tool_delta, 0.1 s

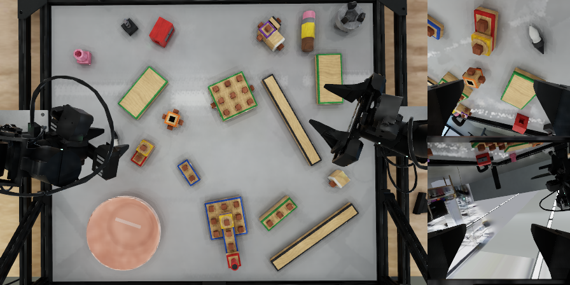R 212 543 78, -90 15 42, -44 -24 -86, 80. L -235 621 11, 50 84 21, -81 38 44, 80. Camera 716, -1 100 1, 100 1 0

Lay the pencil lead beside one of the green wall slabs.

L513506510480502486500
